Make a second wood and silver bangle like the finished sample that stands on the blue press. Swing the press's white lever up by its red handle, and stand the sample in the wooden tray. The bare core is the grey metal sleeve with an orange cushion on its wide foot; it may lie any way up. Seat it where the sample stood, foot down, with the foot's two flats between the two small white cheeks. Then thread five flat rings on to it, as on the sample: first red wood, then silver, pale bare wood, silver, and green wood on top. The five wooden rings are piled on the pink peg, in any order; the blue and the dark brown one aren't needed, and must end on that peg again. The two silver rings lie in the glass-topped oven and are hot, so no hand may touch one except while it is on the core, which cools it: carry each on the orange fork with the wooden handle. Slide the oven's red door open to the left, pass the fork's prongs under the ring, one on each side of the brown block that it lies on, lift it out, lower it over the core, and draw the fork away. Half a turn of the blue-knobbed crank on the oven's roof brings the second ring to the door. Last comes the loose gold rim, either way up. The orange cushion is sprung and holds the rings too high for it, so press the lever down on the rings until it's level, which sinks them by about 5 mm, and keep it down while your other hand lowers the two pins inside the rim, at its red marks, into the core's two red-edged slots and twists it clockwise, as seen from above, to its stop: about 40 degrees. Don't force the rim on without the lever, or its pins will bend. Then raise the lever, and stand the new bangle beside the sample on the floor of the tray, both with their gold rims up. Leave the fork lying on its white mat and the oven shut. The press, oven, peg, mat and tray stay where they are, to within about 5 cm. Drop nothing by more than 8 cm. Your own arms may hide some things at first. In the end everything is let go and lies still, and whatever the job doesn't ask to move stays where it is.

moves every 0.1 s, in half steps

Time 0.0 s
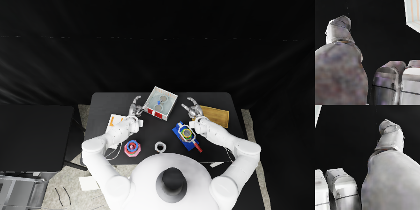C563 R547778395414504551454449427094e615727297 L475782400580512559442543569095e416727300

L506498501501502502500e501498502
L523490497504510505500e502494506
L546478494506522508500e504486512
L564470488508530514500e506478518
L576466481512536519500e510470523
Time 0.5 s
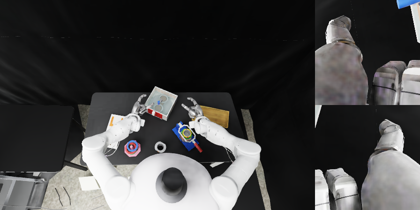C563 R547778395414504551454449427094e615727297 L486777398588517544453534581095e417724303

L584468475513544523500e512466526
L585472466513550530500e512460526
L581478457514550537500e514452527
L567488453516552543500e515446526
L550498451517552548500e516444523
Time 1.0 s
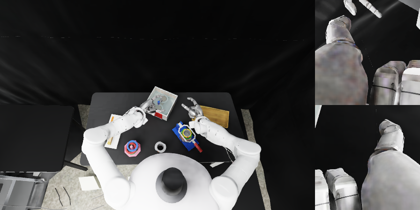C563 R547778395414504551454449427094e615727297 L507772387589546504490511599095e421711310

L529508452516548553500e516440521
L506516459517544558500e516438518
L483518472520540561500e515438513
L464518483520536561500e516438511
L449514494521530560500e515440506
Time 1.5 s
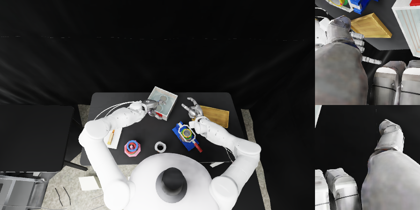C563 R547778395414504551454449427094e615727297 L503776379547588488527499596095e425695314

L441506505521526557500e514444502
L437500514518522552500e513450500
L439494517517516545500e512458499
L447490516515512536500e508464497
L460490514511508527500e506474498
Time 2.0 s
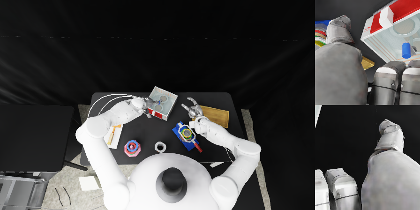C563 R547778395414504551454449427094e615727297 L487776382504600499543499590095e428683313

L478494507507504515500e504486499
L494498502e502496499
hold
hold
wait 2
L506512501500500500488
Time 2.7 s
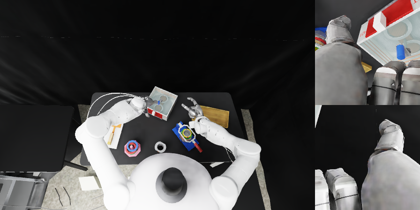C563 R547778395414504551454449427094e615727297 L486776383500600501544499590092e429682313

L510522503500500500488
L507516502
L507516502500500500491
L510522503500500500490
L508516501
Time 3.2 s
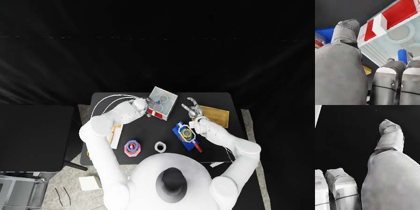C563 R547778395414504551454449427094e615727297 L488781384500600500544500590074e431686315

L508516501500502500490
L511522504500502500490
L508516501
L508516501500500500489
L510522503500500500489
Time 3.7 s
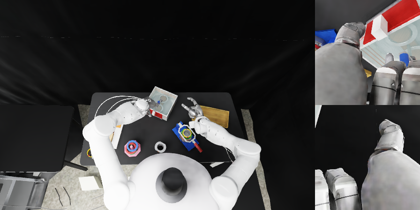C563 R547778395414504551454449427094e615727297 L490786384499600500545500589054e434689317

L508516501
L506516501502500499496
L504524502502500499495
L503522500
L503522500
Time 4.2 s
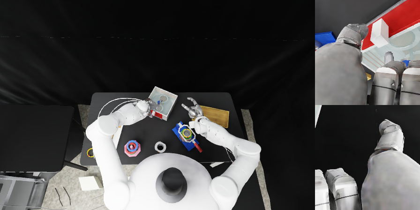C563 R547778395414504551454449427094e615727297 L491791385500600501545499590047e436693318

L502526499
L500526497
L500512500499500498484
L502502499499502498484
hold
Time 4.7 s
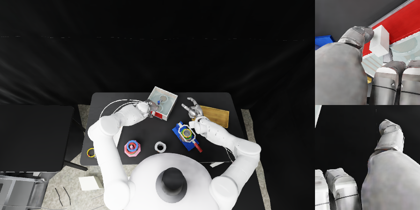C563 R547778395414504551454449427094e615727297 L491795385500600500545500589030e437695319

hold
hold
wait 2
L500500500500500500483
L500500500500500500483
hold
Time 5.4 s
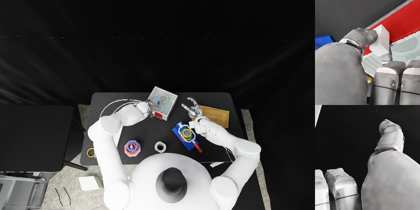C563 R547778395414504551454449427094e615727297 L491795385500600501545499589018e436695319

hold
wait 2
L489500506
L479500512
L473500514
L474500512
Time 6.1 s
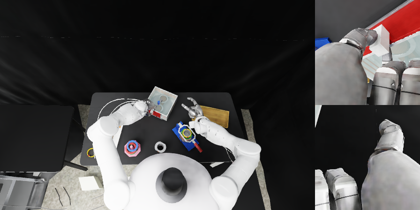C563 R547778395414504551454449427094e615727297 L487795387500600500546500589018e435696319

L475500514
L475500514
L474500512
L475500514
L475500514
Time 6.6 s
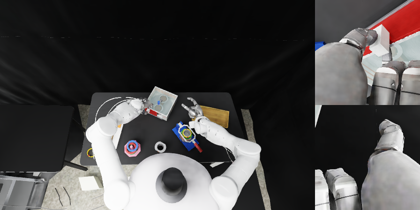C563 R547778395414504551454449427094e615727297 L480795390500600500546500589018e434697318

L475500514
L475500514
L475500514
L475500514
L475500514
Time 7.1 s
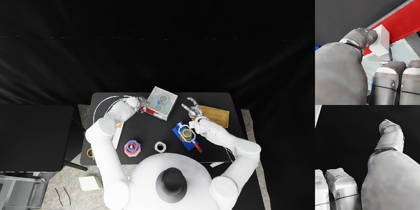C563 R547778395414504551454449427094e615727297 L474795393500600500546500589018e433698318

L475500514
L475500514
L477500513
L477500513
L479500512
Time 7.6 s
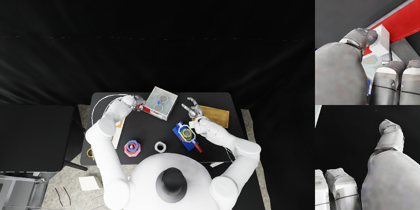C563 R547778395414504551454449427094e615727297 L467795396500600500546500589018e432700317

L481500512
L485500509
L494502505501498502515
L500500503501498502515
L501500502500500500507
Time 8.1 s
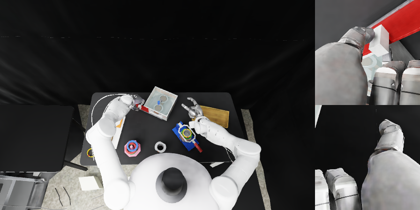C563 R547778395414504551454449427094e615727297 L465795398500600501545500589026e432701317

hold
hold
hold
hold
L500500500500500500517
L500500500500500500517
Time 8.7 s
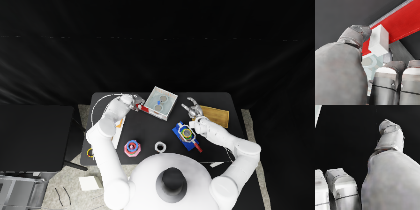C563 R547778395414504551454449427094e615727297 L465795398500600500545500589039e433701318

L500500500500500500508
hold
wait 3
L500488500
L500476500
L497470502
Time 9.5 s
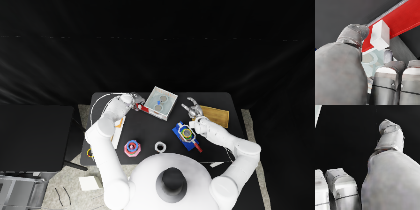C563 R547778395414504551454449427094e615727297 L465792398500600500545500589043e432699317

L496472501
L497472500
L498474501
L498486501
hold
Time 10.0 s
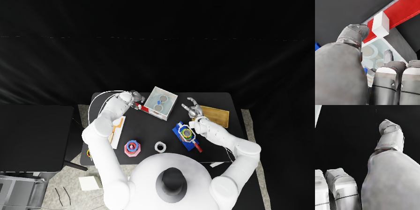C563 R547778395414504551454449427094e615727297 L465786398500600500545500589043e430695316

hold
hold
R494500499500496497500e500498503
R479498493504488489500e497488510
R462494484510476480500e495476516
R450494475514466469500e493466523
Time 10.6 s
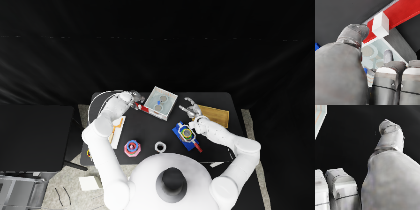C563 R542778392409513539459458419094e614723300 L465786398500600500545500589043e430695316

R450502468515458458500e491456527
R459508464518452451500e489446529
R478516462520452444500e489436529
R503524462519452437500e488430524
R533528467517454434500e489426519
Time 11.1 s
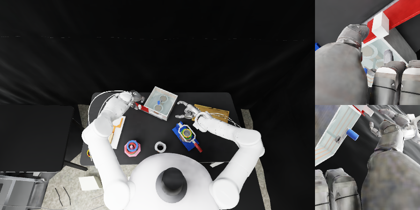C563 R537784381419559504487488402094e612707306 L465786398500600500545500589043e430695316

R562528475518458432500e490424513
R583522483517462434500e491426507
R598514492514468436500e491430502
R603504499511474443500e493438498
R595496502509482453500e494448495
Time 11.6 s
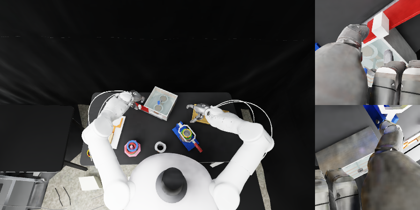C563 R562789377467594494516500401094e609690308 L465786398500600500545500589043e430695316

R575492505507488464500e495460494
R544492504505492481500e498478497
R516496501502498493500e499492498
hold
hold
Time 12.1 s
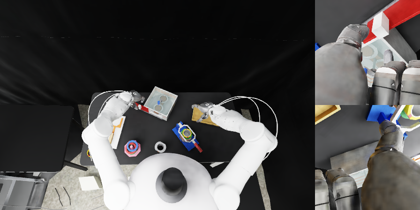C563 R570788378480598496520500402094e609685307 L465786398500600500545500589043e431695317

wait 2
L539512485498508501500e508506504
L639536440494526505500e531518514
L738548386493546508500e554530524
L775528352502558506500e567536524
L745496355511554501500e562534518
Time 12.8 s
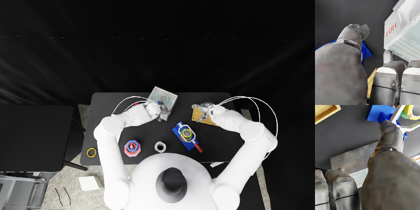C563 R570788378480598496520500402094e609685307 L515793373494600502574503568043e441701320

L655482402510534497500e540524509
L559492462503512498500e515510503
L509500495
hold
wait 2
L520506480500504500500e506508501
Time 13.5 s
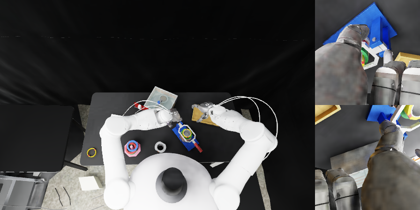C563 R570788378480598496520500402094e609685307 L529791364496600506580500560043e446705321

L563518431502508499500e522528503
L608522375502514496500e540548502
L633508338501518492500e553562499
L630488335503516488500e555564493
L604474360505512486500e548554490
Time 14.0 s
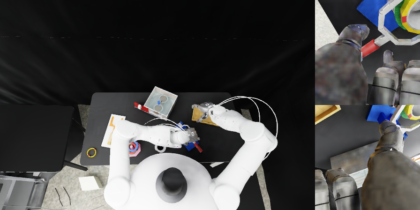C563 R570788378480598496520500402094e609685307 L558792328503600509587493549043e456717321

L562476411504508489500e529534492
L523490467e510514497
L504498495
hold
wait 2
Le491526492
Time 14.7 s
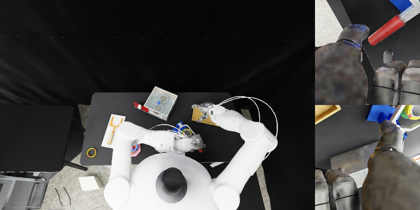C563 R570788378480598496520500402094e609685307 L564789321507599511588489547043e459721320

Le484554479
Le483562475
hold
L497502502
L498500507
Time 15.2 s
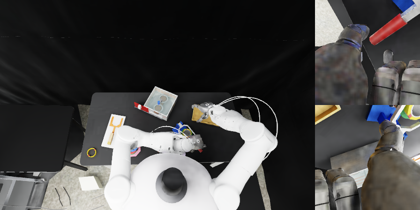C563 R570788378480598496520500402094e609685307 L564789320507599510588489546043e457728317

L498500504
hold
hold
hold
hold
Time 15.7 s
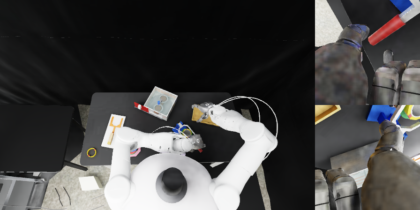C563 R570788378480598496520500402094e609685307 L564789320507599510588489547043e456730316

hold
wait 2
L491502505498498501500e493500501
L463512511498494501500e470498498
L428522518500490503500e441498493
L400526525498484504500e416494487
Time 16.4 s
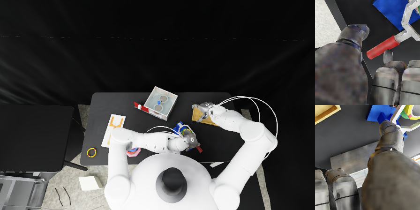C563 R570788378480598496520500402094e609685307 L552793323505599510585491552043e447730314

L378528522495478504500e399490477
L363526516494476505500e389484465
L357520505494474505500e385478453
L359514495494472502500e389474442
L371508487493472501500e400472436
